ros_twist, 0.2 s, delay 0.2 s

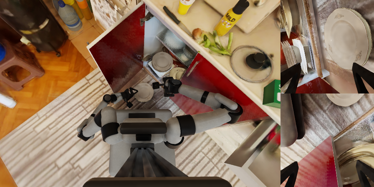R 305 -170 329, 0 0 -100, 100 4 0, 89. L 332 68 138, 34 -76 -55, -24 49 -84, 79. Camera -42 13 1354, 29 1 -96, 2 -100 0

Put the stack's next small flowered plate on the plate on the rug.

right_twist: {linear: {x: 0.000, y: 0.000, z: 0.000}, angular: {x: 0.00, y: 0.00, z: 0.00}}
right_gripper: {position: 0.089}
left_twist: {linear: {x: -0.001, y: 0.000, z: -0.004}, angular: {x: 0.00, y: 0.00, z: 0.00}}
left_gripper: {position: 0.080}
